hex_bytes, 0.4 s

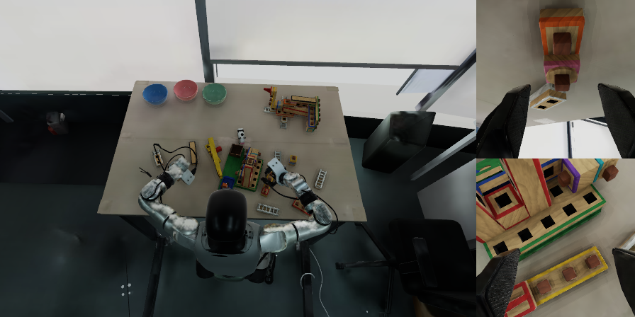R 157 1057 500, -49 70 52, 73 1 68, 74. L -278 1083 520, -40 88 26, -54 0 -84, 54. Camera 1139, 2 88 48, 100 -2 0

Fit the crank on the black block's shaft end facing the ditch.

80080080080080080013A8317E89797E87CE7EC5A2
